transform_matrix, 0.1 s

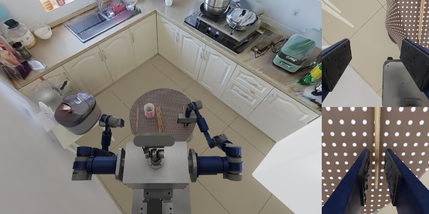R 430 -216 20, 0 0 -100, 0 -100 0, 17. L 373 332 151, 26 0 -97, 1 -100 0, 60. Camera -181 -37 1381, 50 2 -86, 0 -100 -2
right matrix: 1.000 0.001 -0.005 0.430 0.001 -1.000 -0.002 -0.216 -0.005 0.002 -1.000 0.020; gripper: 0.017
left matrix: 0.966 0.009 0.260 0.373 0.009 -1.000 0.001 0.332 0.260 0.001 -0.966 0.151; gripper: 0.060

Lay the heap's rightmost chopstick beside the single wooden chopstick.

right matrix: 1.000 0.016 -0.004 0.425 0.016 -1.000 -0.003 -0.205 -0.004 0.003 -1.000 0.039; gripper: 0.018
left matrix: 0.965 0.004 0.261 0.372 0.005 -1.000 -0.004 0.330 0.261 0.005 -0.965 0.150
